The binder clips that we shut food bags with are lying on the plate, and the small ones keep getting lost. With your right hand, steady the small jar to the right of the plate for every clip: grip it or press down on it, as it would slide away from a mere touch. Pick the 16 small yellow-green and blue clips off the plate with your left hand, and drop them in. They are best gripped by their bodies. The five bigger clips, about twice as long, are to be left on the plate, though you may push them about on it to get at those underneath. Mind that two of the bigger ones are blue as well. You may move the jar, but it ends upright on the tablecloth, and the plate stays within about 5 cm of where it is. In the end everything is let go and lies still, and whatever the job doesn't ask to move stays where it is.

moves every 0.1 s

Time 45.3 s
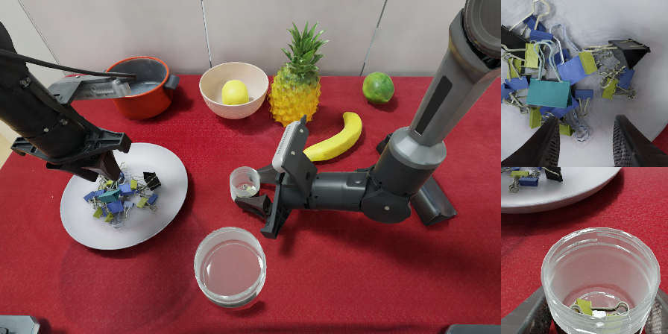C554 R496609317416544531535501594051 L443593312515599507599486491030

L484507493499500503500
L485507493
L486506494499500502500
L486506494499500502500
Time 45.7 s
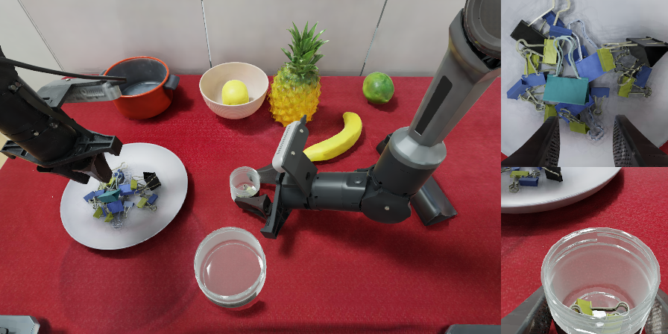C554 R496609317416544531535501594051 L440594312514599508599487492030

L487506494
L490506494498501502500
L493505494498501502500
L495504494498501502500
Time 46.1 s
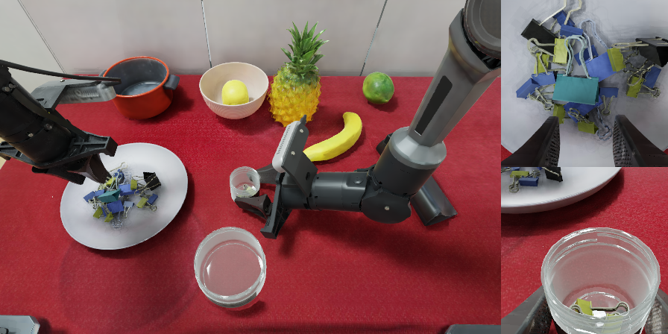C554 R496609317416544531535501594051 L438594312513599509599487493030

L495505494
L495505494
L496504494
L496504495
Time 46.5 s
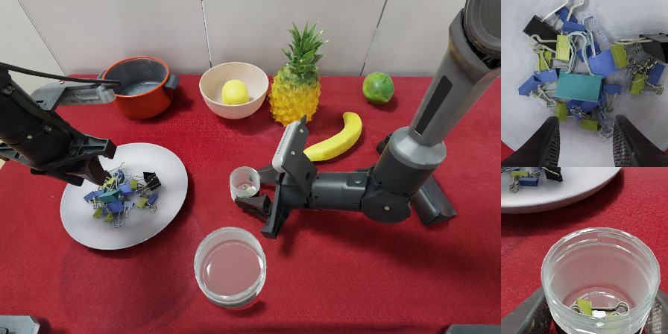C554 R496609317416544531535501594051 L438594311513599508599488492030

L497503496
L498502497
L500501498
hold
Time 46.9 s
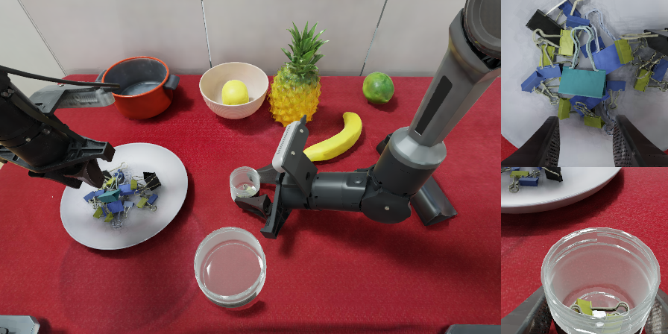C554 R496609317416544531535501594051 L437595310512599507599489492030

hold
L500507500500500501524
L500514500499499501524
L500520501499499502512
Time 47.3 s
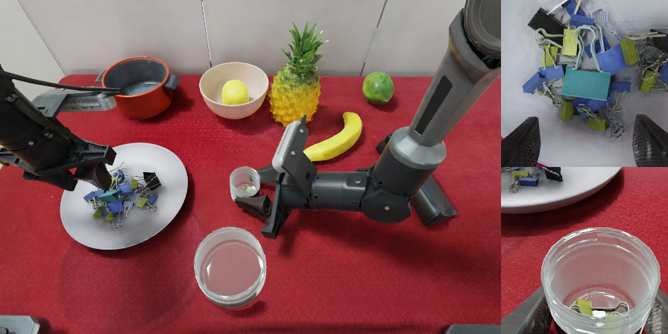C554 R496609317416544531535501594051 L436597310511599507599490493053

L502521501
L502514502
L502513502
L503512502
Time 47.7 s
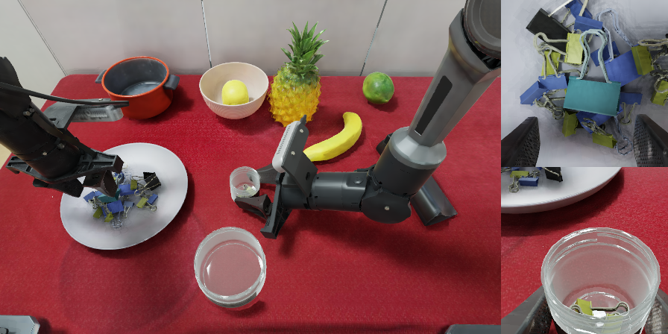C554 R496609317416544531535501594051 L436602311509599506599491493054

L503513501
L503509501
L504508501
L504508501
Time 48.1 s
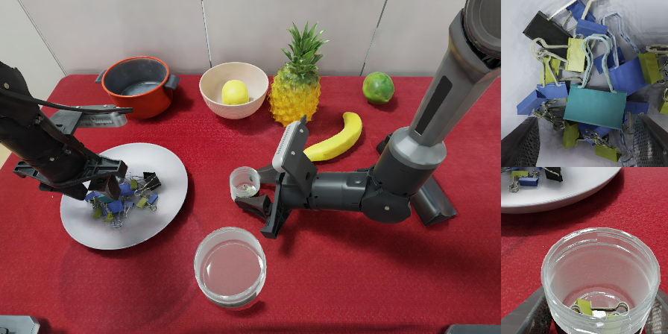C554 R496609317416544531535501594051 L436605311509599506599491493054

L504509500
L504509500
L504508501
L503506501
